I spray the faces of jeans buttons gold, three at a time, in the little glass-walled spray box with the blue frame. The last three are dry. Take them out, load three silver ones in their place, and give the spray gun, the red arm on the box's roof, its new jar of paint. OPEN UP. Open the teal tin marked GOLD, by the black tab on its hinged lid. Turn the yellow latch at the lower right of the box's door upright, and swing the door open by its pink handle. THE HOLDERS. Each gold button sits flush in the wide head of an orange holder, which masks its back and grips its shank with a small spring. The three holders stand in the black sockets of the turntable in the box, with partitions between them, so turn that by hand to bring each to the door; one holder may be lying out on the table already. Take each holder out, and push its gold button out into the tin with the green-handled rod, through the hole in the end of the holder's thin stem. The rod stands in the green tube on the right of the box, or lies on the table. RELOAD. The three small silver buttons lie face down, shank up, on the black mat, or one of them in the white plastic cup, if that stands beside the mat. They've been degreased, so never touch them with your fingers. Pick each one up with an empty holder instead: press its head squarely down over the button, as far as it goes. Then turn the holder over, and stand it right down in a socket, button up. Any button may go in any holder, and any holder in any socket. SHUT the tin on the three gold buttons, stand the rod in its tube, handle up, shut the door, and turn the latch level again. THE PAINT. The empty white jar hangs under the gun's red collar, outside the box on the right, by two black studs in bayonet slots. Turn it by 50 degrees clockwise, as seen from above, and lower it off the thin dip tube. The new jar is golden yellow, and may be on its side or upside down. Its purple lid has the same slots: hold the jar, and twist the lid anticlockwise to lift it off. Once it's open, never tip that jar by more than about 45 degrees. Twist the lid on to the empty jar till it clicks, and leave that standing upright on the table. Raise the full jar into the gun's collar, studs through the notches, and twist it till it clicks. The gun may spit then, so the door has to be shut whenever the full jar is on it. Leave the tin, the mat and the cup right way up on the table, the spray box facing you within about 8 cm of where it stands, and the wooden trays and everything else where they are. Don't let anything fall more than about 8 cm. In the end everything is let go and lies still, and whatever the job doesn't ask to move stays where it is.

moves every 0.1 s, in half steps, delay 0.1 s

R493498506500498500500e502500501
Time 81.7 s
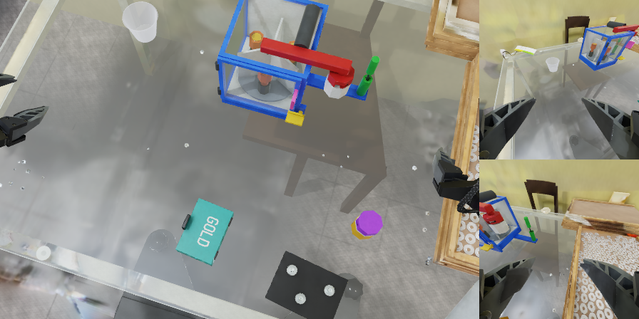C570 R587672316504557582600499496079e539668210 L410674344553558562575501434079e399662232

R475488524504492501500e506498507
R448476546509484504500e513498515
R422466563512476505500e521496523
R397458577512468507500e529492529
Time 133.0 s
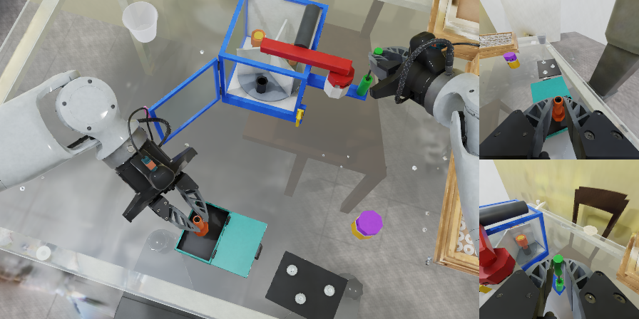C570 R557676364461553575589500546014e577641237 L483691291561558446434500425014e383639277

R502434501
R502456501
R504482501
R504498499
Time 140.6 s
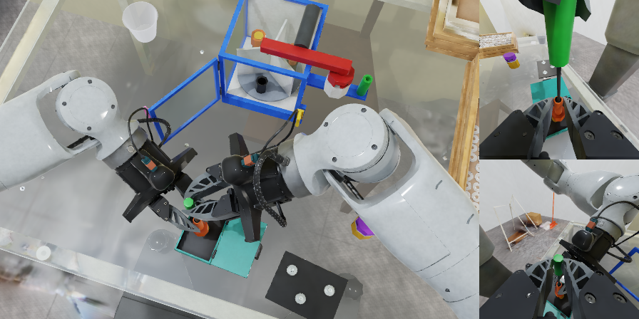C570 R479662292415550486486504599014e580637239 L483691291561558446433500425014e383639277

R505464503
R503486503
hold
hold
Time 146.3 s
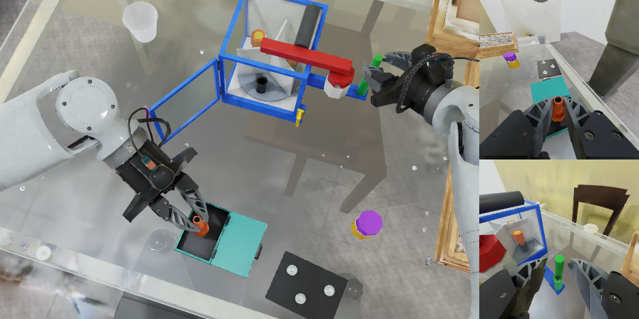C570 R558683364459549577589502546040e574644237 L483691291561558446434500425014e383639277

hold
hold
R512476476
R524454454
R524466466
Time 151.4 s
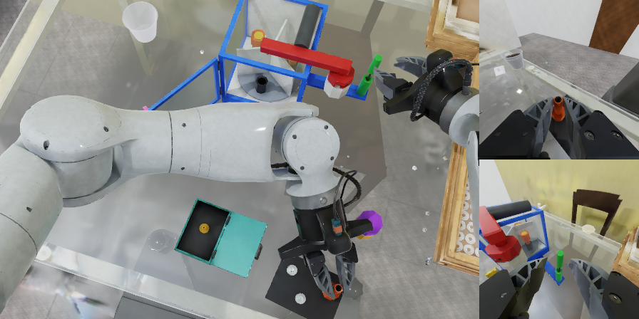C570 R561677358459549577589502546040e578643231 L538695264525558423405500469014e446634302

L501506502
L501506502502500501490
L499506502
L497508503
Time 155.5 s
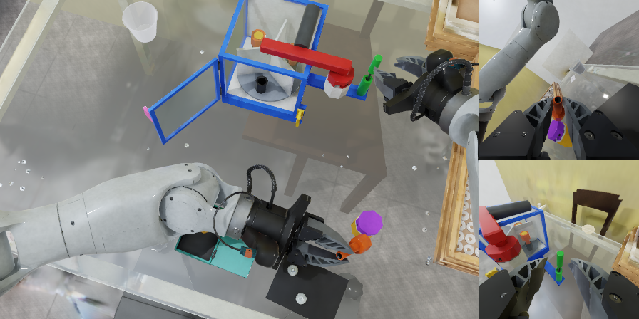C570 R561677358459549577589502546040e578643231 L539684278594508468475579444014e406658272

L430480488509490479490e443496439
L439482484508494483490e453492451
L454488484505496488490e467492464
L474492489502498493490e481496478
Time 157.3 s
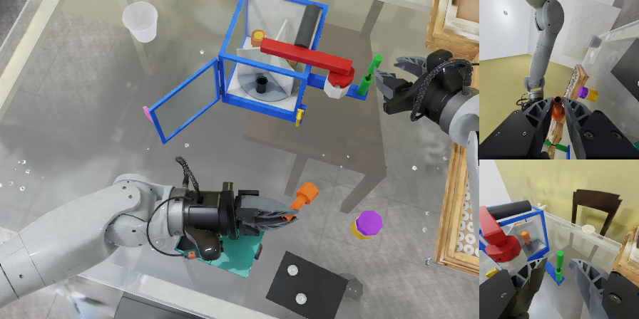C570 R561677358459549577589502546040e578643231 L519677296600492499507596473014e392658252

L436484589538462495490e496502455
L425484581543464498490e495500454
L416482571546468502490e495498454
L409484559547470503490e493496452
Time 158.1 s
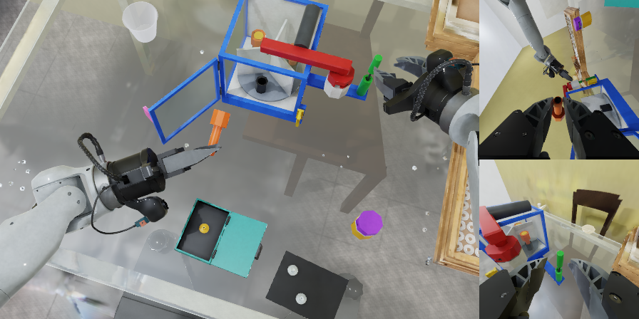C570 R561677358459549577589502546040e578643231 L487672319594484530502591542014e390657234

L418514488539492520490e493486454
L424522480534496524490e494486456
L430522474529498523490e495486460
L438522472525502522490e495486466
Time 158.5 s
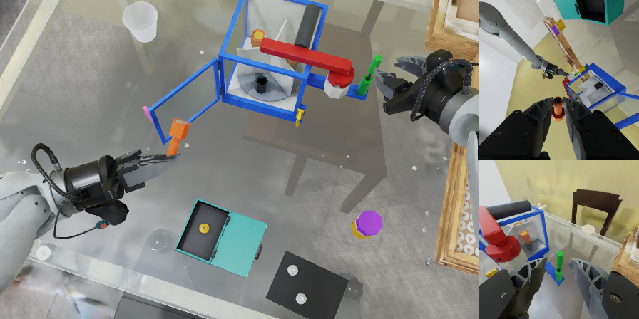C570 R561677358459549577589502546040e578643231 L471675316595490529487574566014e388654225

L446524471520504519490e496486472
L456520475515502517490e497490476
L467520480510502514490e498492480
L480510489506502507490e499496490
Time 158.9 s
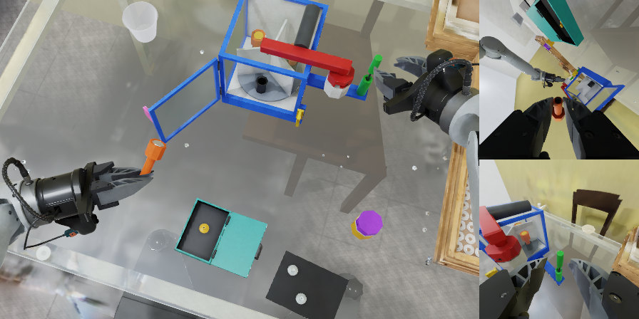C570 R561677358459549577589502546040e578643231 L462680310597500526480562576014e388652220

L491502496e501498496
L498502499
hold
hold
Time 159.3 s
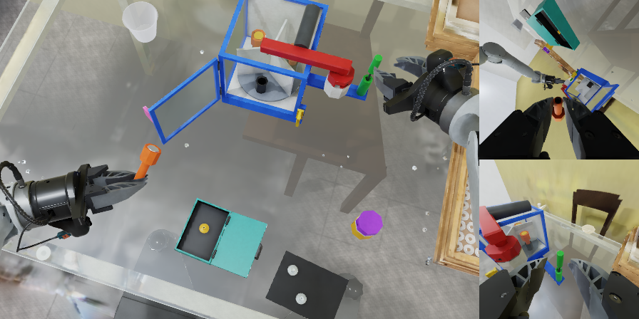C570 R561677358459549577589502546040e578643229 L460680309597501525479561577014e387651219

hold
R490470463
R477440427
R471424411
R470428409
R482460445
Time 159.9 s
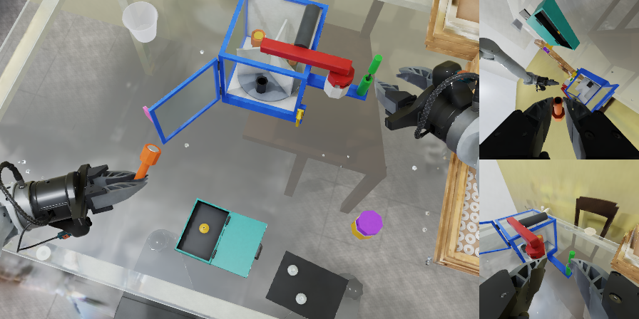C570 R557665344459549577589503545040e582642218 L460680309597501525479561577014e388651219

R495490481
R499504496
hold
hold
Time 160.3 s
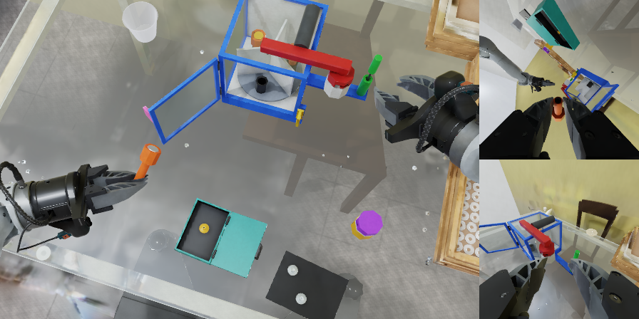C570 R555662340459549577589502546040e584640213 L460680309597501525479561577014e388651219

R490502501499500504500e499502502
R454510500497496513500e493508506
R405522495492492523500e487518512
R360528490489490534500e478526517
R328530480485488542500e472532518
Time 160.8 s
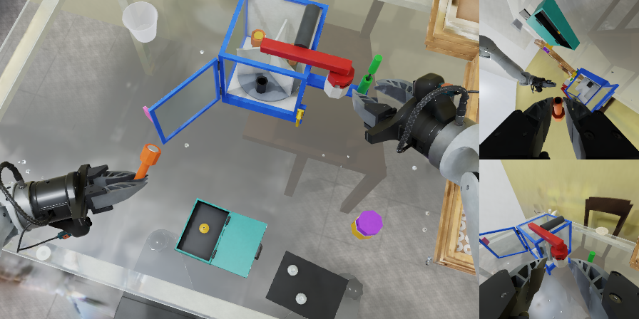C570 R543665339451547574587515548040e582643214 L460680309597501525479561577014e388651219

R310530466479486543500e469534521
R297528451473484545500e465534522
R297520437471482544500e463534523
R309512425470480540500e462532521
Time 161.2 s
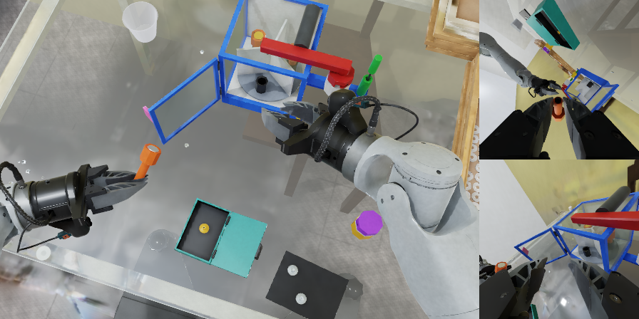C570 R506670332432539562572549549040e576649218 L460680309597501525479561577014e388651219

R328504420468480534500e464528520
R356502422470482527500e468522517
R390498435478484519500e477516513
R434496458489490511500e486510508
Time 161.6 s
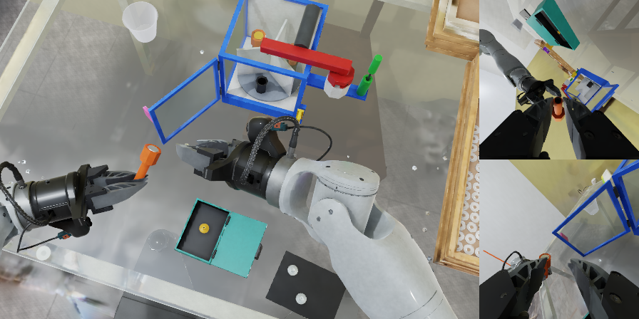C570 R474672317417534545553573543040e569654222 L460680309597501525479561577014e388651219

R472496483497494505500e493504504
R491498496
R496500499
hold
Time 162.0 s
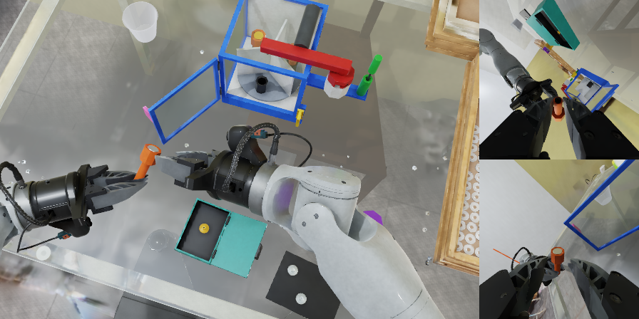C570 R469671313415532541549576542040e567655223 L460680309597501525479561577014e388651219

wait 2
R485504504
R476508509
R474508511
R486504508
R488502508501500502500
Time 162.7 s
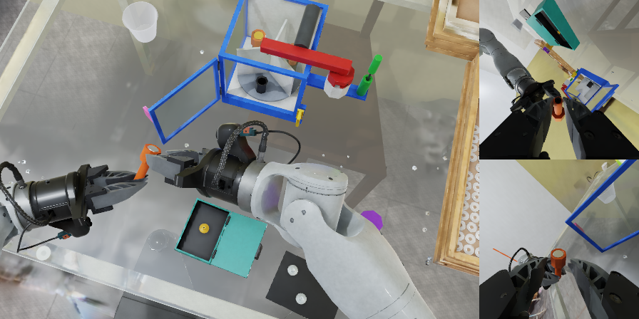C570 R465672314414532540548577542040e565657225 L460680309597501525479561577014e388651219

R488504508
R487504506
R489502505
R490502507502500501500
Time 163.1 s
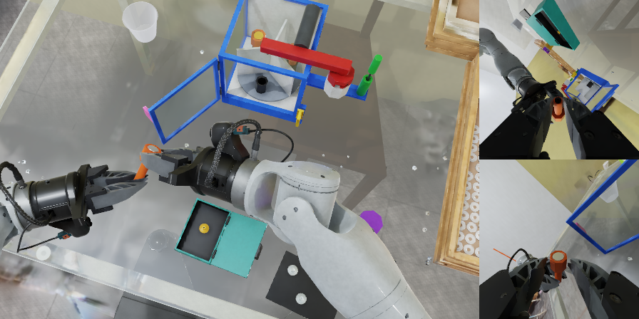C570 R462673315414532540548577542040e563657226 L460680309597501525479561577014e388651219

R490502507
R489504505
R493500504
R499500502501500502460
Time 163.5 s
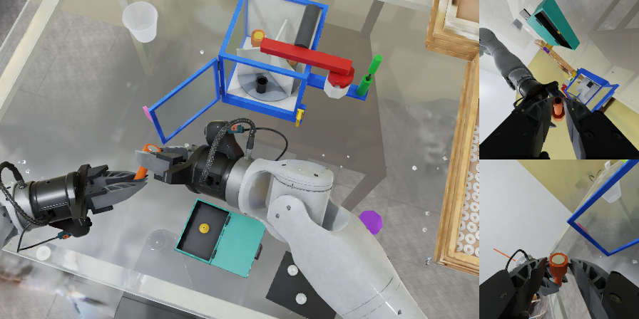C570 R460674316414531540547577543040e562658227 L460680309597501525479561577014e388651219

R501500502500500500460
R501500502500500500474
R500498500500500500476
R500498500500500500476
R500498500500500500476
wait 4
L500500500500500500517
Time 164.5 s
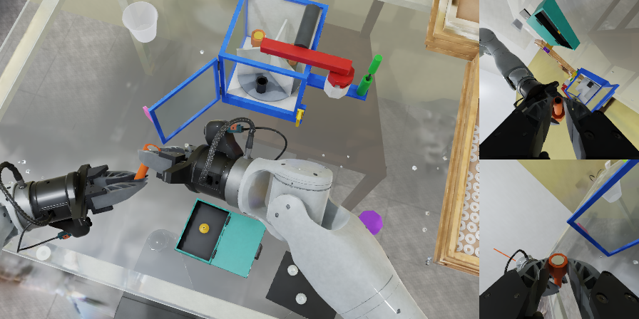C570 R460674316414531540547577543026e562658227 L460680309597501525479561577014e388651219

L500500500500500500517
L500500500500500500513
hold
hold
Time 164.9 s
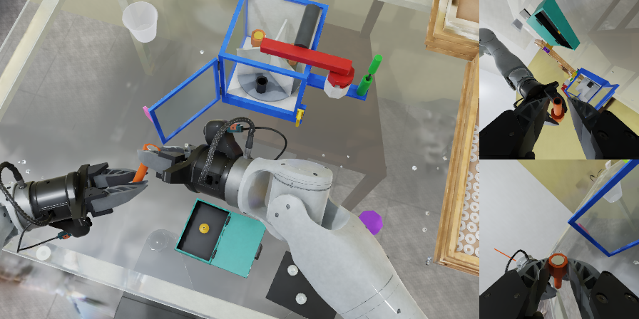C570 R460674316413531540547577543026e562658227 L460680309597501525479561577029e388651219

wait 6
R529502508
R557502517502502499490
R570506536506512490490
R564506542508518483490
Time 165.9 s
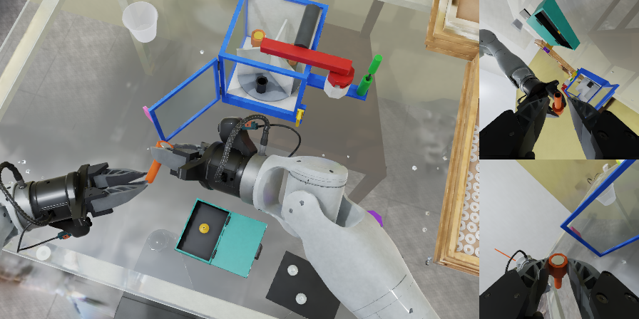C570 R467674319414531541548576543026e565656227 L460680309597501525479561577029e388651219

R554502545511524478490
R549502549514526475490
R542500544514526475490
R542502546512528476490
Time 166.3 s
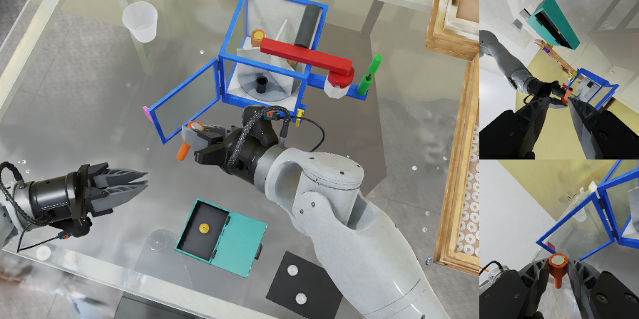C570 R479676329429541558568563539026e566655226 L460680309597501525479561577029e388651219

R538500545512526478490
R536500546514526477490
R536500546514526475490
R533500545512526476490
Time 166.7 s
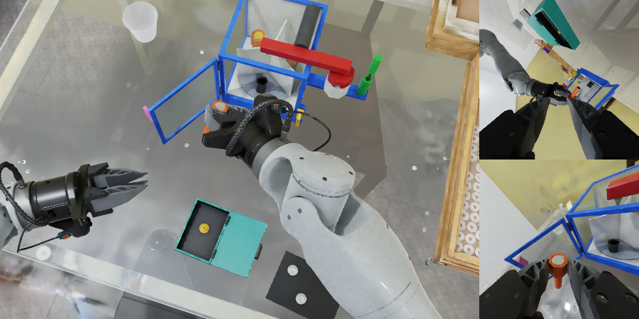C570 R487677338448545573583548529026e565656226 L460680309597501525479561577029e388651219

R536500546512526478490
R536504546514526477490
R538504545514526475490
R535504544512526476490
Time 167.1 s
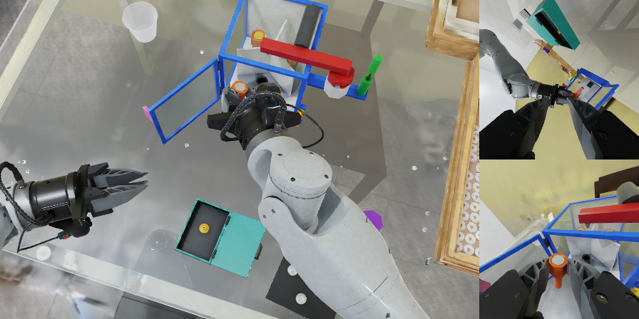C570 R498678349476544586595527513026e560658230 L460680309597501525479561577029e388651219

R533502543511524478490
R524502535510520483490
R521502529508516485490
R509502516504508493490
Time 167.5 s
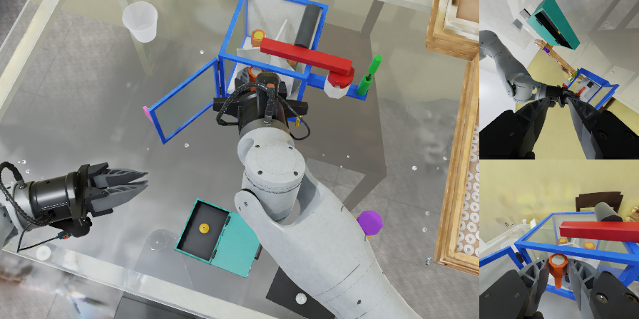C570 R505678357497540592599511498026e555659235 L460680309597501525479561577029e388651219

R506500515502506493490
R511500516504508493490
R510500514504508493490
R507502510504508493490
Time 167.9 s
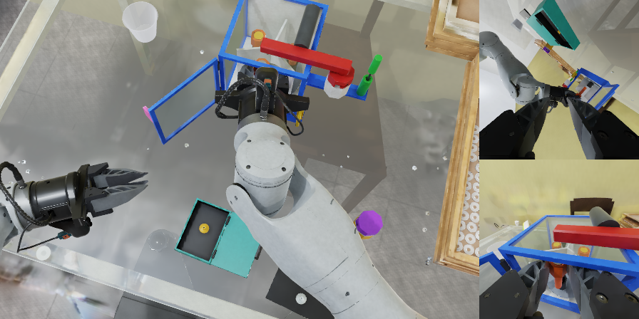C570 R508679360505537593600506493026e553659237 L460680309597501525479561577029e388651219

R505498511503506495490
R503500510503504495490
R507498510503504495490
R505500509503504495490
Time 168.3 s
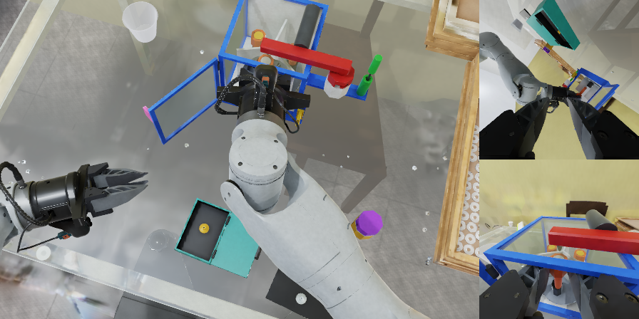C570 R510679362510535593599502489026e551659239 L460680309597501525479561577029e388651219

R504498507503504497490
hold
hold
hold
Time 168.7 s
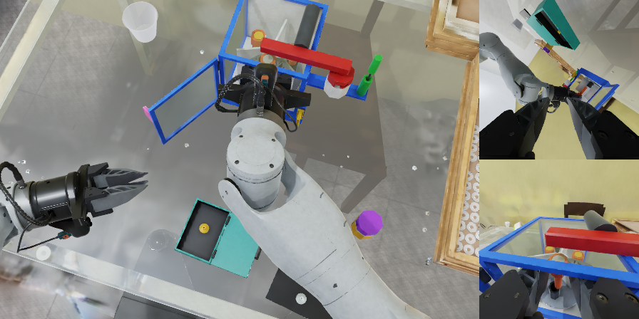C570 R510679363512534593599500487026e550659240 L460680309597501525479561577029e388651219

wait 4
R498502501
R496504499
R494506500
R491506498
R496510499
R498512499
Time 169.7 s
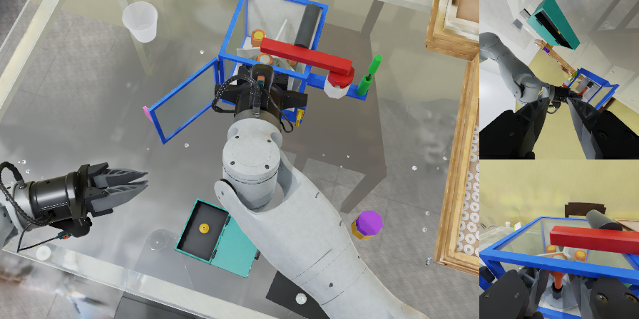C570 R509679363513533593599500487026e549659240 L460680309597501525479561577029e388651219

R499510498
R498510499
R498512499
R498512499
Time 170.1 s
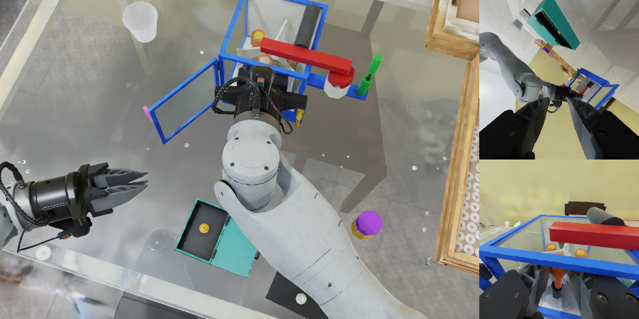C570 R509681363513533593599500486026e549659240 L460680309597501525479561577029e388651219

R498512499
R500516500
R500512500
R500512500
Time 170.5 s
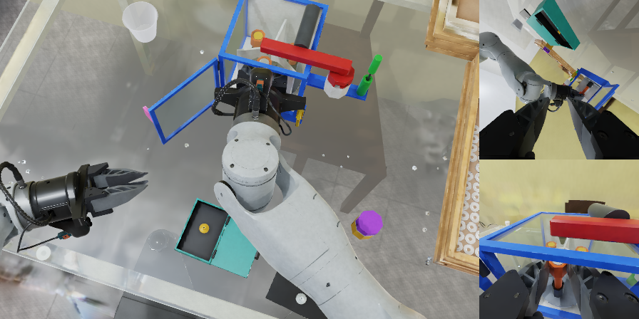C570 R509683363513533593599500487026e549659240 L460680309597501525479561577029e388651219

R500512500
R499510498
R499510498
R499512498
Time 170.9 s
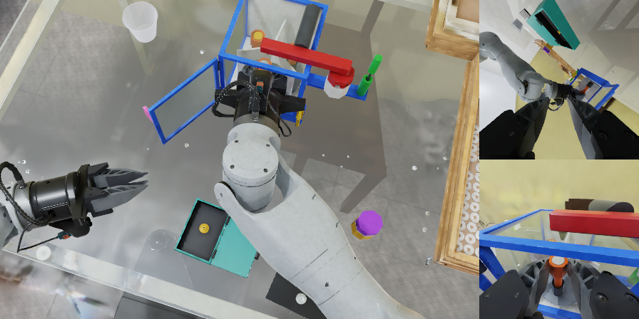C570 R509684363513533593599500487026e549659240 L460680309597501525479561577029e388651219

R499512498
R500512500
R500512500
R499510498
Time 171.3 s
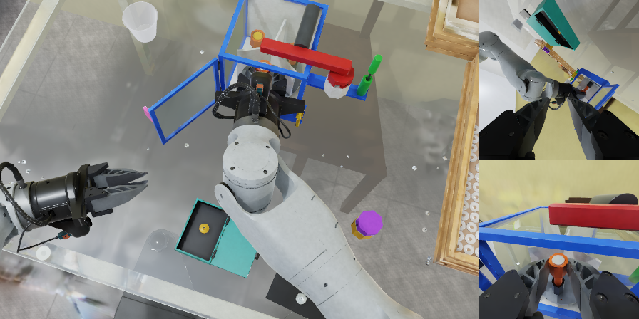C570 R509686363513533593599500487026e548660240 L460680309597501525479561577029e388651219

R499510498
R499512498
R499510498
R498512499
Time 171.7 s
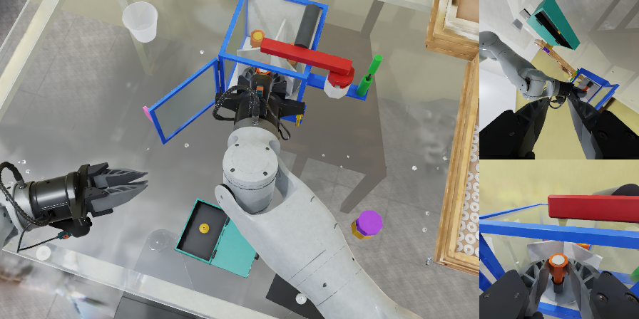C570 R509687363513533593599500487026e548660240 L460680309597501525479561577029e388651219

R498514501
R499512498
R499506498
R501506498
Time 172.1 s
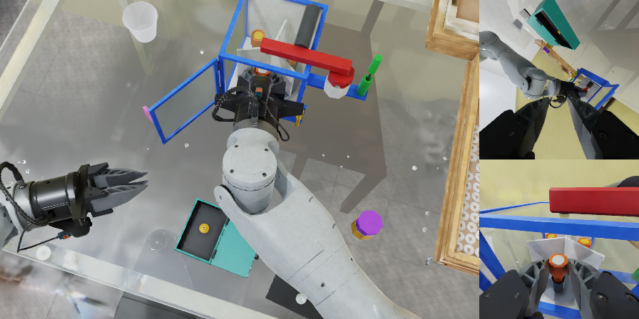C570 R509688363513533594599500487026e548660240 L460680309597501525479561577029e388651219

R501506498
R501506498
R501506498
R501506498
R501506498
R501506498
R491504505
R482504509
R479504514
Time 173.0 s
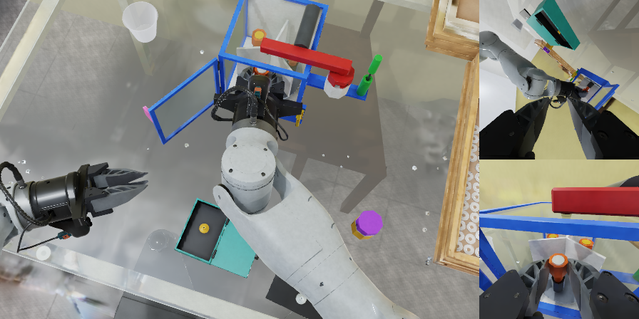C570 R508688364512533594599500487026e547660240 L460680309597501525479561577029e388651219

R480504516
R488504510498500499514
R495504504498500501511
R498504501500500500509
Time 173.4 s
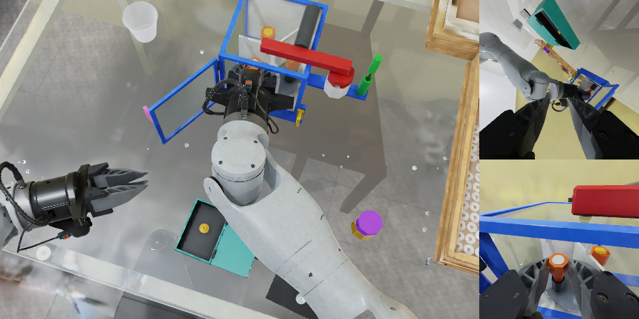C570 R505689366513534593599500487031e544660243 L460680309597501525479561577029e388651219

R498496501
R496496501
R498496501
R496496470
R496494441
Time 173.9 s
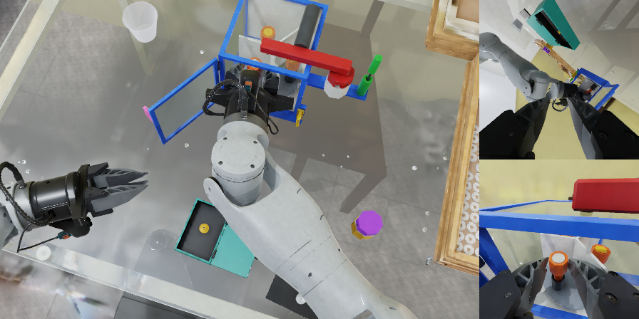C570 R505689365513533593599500487036e544660242 L460680309597501525479561577029e388651219

R497500424
R524500437498500501465
R549502453498500501465
R569502464499502498478
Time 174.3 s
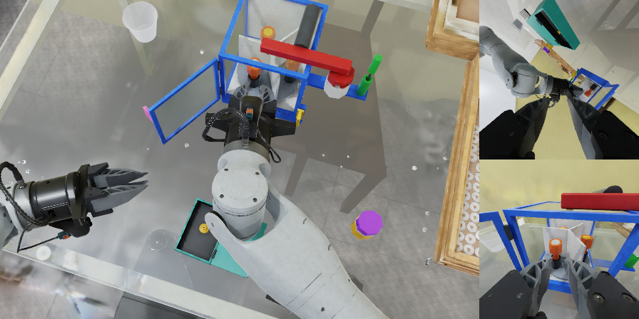C570 R507688353512534593599500487013e550662233 L460680309597501525479561577029e388651219

R568500468
R552498502
R537498535
R511496547
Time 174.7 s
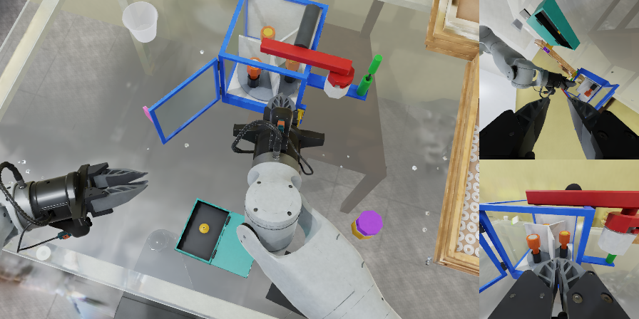C570 R517689349512534593599500487000e558660227 L460680309597501525479561577029e388651219

R491494542
R469494530
R460496522
R453498517
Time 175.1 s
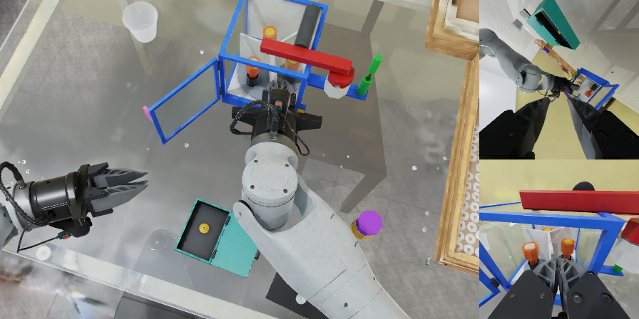C570 R515688357513534593599500486000e553660234 L460680309597501525479561577029e388651219

R457498518
R462498519
R464498520
R470498519
